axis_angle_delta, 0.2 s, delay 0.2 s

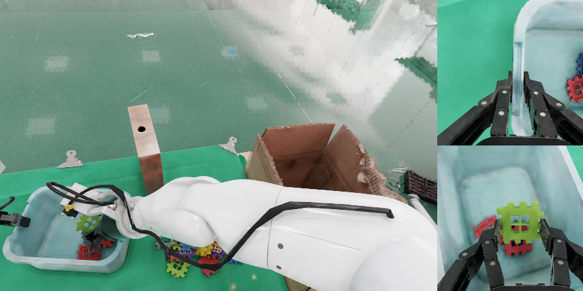R 531 123 107, 38 52 -76, 86 -51 8, 50. L 566 282 108, 28 -14 -95, -26 -96 7, 13. Camera 222 -55 745, 60 -22 -77, -23 -97 10

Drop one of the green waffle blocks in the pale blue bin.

right position: -0.1 0.4 -0.9; rotation: 0.80 0.59 0.12 0.1; gripper: 6.5
left gripper: 0.3
